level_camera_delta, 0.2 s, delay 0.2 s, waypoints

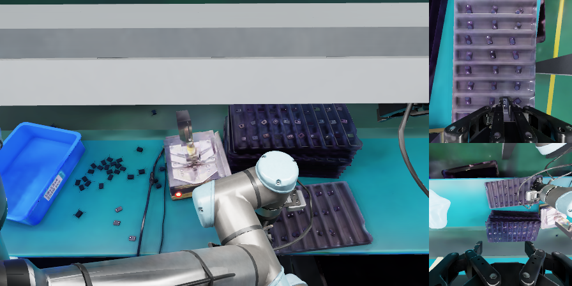R 318 334 300, 1 89 46, -100 1 1, 88. L 114 725 248, 0 100 0, 12 0 -99, 12. Camera 758, 0 81 59, 100 0 0

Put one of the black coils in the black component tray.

L490464501500500500517
